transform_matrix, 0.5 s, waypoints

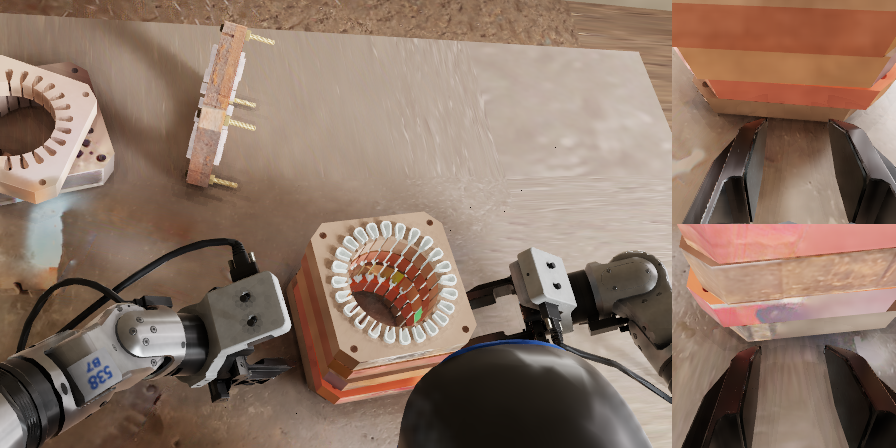R 235 -149 29, -3 85 -52, 100 2 -4, 35. L 222 37 39, 14 -84 -52, -99 -17 1, 35. Camera 2 199 706, 44 -30 -85, -13 -96 26
right matrix: 0.025 0.999 -0.034 0.235 0.525 0.016 0.851 -0.149 0.851 -0.039 -0.524 0.029; gripper: 0.035
left matrix: 0.100 -0.985 0.140 0.222 -0.507 -0.171 -0.845 0.037 0.856 0.014 -0.516 0.039; gripper: 0.035

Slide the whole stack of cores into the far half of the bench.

right matrix: 0.053 0.997 0.057 0.169 0.447 -0.075 0.891 -0.145 0.893 -0.022 -0.450 0.026; gripper: 0.000
left matrix: 0.118 -0.965 0.232 0.156 -0.430 -0.261 -0.865 0.020 0.895 0.002 -0.446 0.033; gripper: 0.000
